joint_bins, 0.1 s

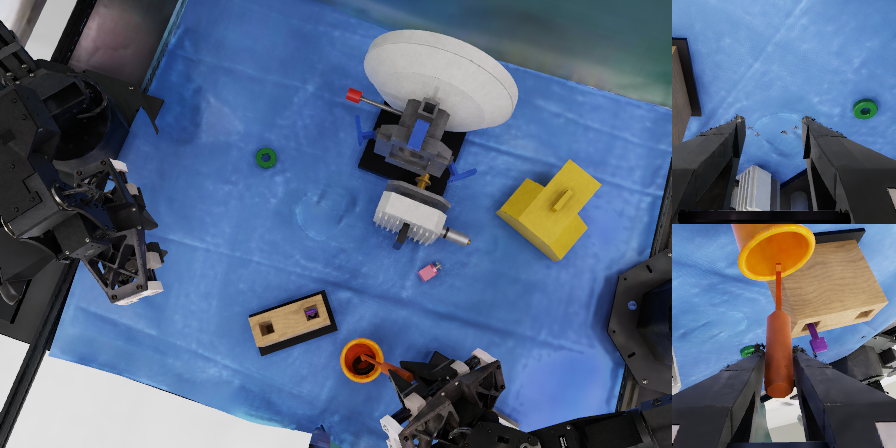R joints 39 5 24 -44 47 -67, -191 -82 153, 18 62 -77, -73 61 32, 13. L joints -40 -24 32 10 78 100, -131 253 205, 11 -15 -98, 79 61 0, 29. Camera -185 8 911, 19 6 -98, 31 -95 0

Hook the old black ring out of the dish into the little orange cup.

124 126 119 144 135 111 0 128 128 128 128 128 128 109
